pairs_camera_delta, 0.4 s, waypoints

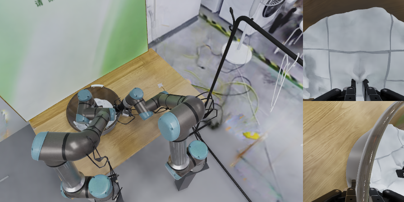R -230 86 1549, -48 42 77, -87 -33 -36, 16. L -394 86 1574, -2 39 92, -98 19 -11, 15. Camera 1467, 0 -54 -84

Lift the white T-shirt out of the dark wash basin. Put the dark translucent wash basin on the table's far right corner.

R: position x=+0 y=+0 z=+0 rotation rx=-0.1 ry=+0.0 rz=+0.0 grip=-16 | L: position x=-4 y=-86 z=-128 rotation rx=+0.1 ry=+0.0 rz=+0.0 grip=-15
